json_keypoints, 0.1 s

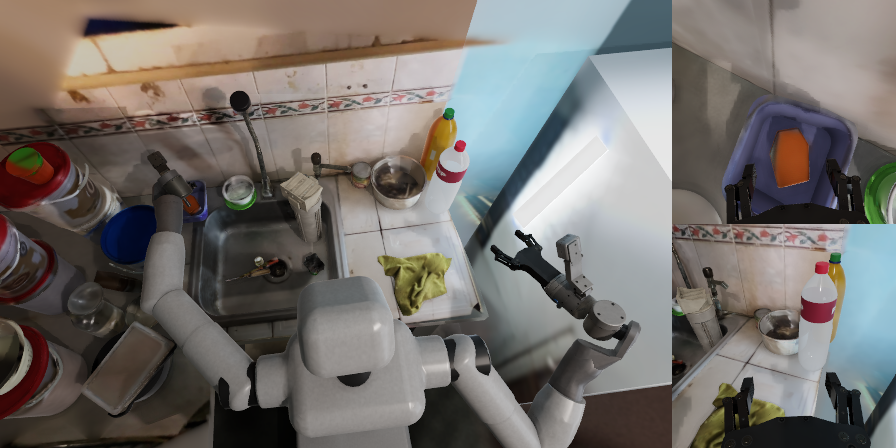R 262 -423 477, 89 40 -24, 41 -91 1, 72. L 659 500 265, 50 29 -82, 54 -84 3, 72. Camera -101 22 1325, 48 -3 -88, -11 -99 -2
{"right": {"points": [155.4, -470.6, 505.8, 242.8, -381.0, 476.4, 280.6, -465.3, 476.9]}, "left": {"points": [599.2, 465.0, 362.9, 683.7, 460.9, 266.1, 634.1, 538.4, 263.3]}}

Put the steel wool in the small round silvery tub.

{"left": {"points": [599.9, 454.5, 363.9, 687.9, 452.2, 270.2, 638.1, 530.0, 267.1]}}
